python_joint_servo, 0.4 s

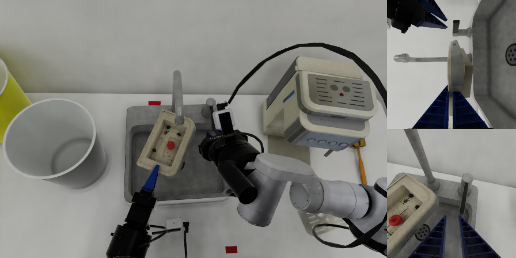R joints -54 -17 60 -104 -4 84 -25, 447 69 170, 74 21 -64, 28 -96 0, 23. L joints 26 13 0 -101 -35 -35 135, 349 221 152, 93 -37 0, 0 1 -100, 8. Camera 158 192 827, 41 -10 -91, -4 -100 9
right.servo_j([-0.948, -0.292, 1.046, -1.811, -0.063, 1.458, -0.434])
right.gripper.move(0.023)
left.servo_j([0.455, 0.231, -0.003, -1.765, -0.605, -0.610, 2.364])
left.gripper.move(0.008)

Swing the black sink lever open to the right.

right.servo_j([-0.952, -0.249, 1.048, -1.603, -0.036, 1.311, -0.414])
right.gripper.move(0.000)
left.gripper.move(0.000)
